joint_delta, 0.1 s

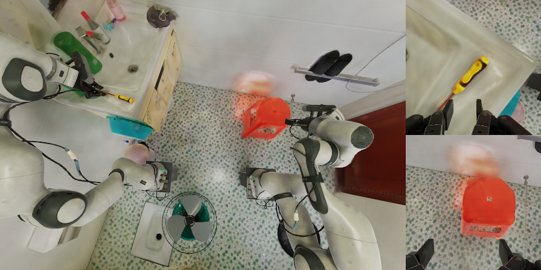R joints -1 -65 -9 -162 -6 126 -6, 349 -474 817, 48 0 -87, 2 -100 1, 89. L joints -24 -35 31 -111 12 91 69, 402 555 969, 19 -8 -98, -89 -44 -14, 36. Camera 66 -2 1543, 23 5 -97, 6 -100 -4

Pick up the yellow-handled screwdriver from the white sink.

L462562518573524457606499
